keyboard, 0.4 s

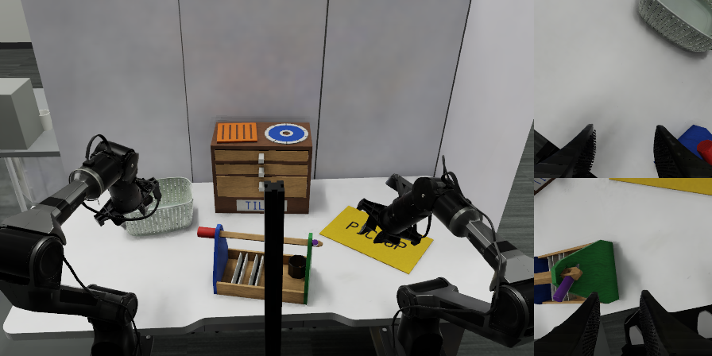R 227 660 818, -34 81 48, 84 49 -23, 29. L -294 636 843, -9 90 42, 72 -23 66, 43. Camera 870, 0 54 84, 100 0 0

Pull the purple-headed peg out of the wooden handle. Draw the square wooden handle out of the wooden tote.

R> a38 f6 w6 k11 e5 j10 x1 L> d47 f16 w26 k9 q11 l7 x1
